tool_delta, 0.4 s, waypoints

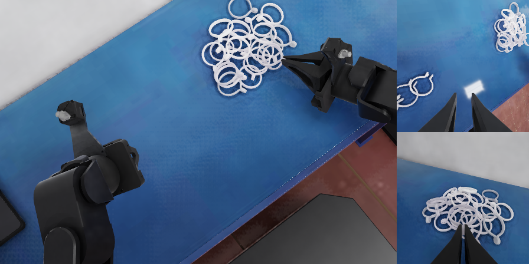R 153 826 345, -82 33 47, 50 -1 87, 3. L -105 762 167, 27 84 46, 88 -42 24, 19. Base. Camera 885, 0 97 26, 100 0 0

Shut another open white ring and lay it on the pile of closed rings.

R478519502499500500497 L489485499501491528501 B500500500
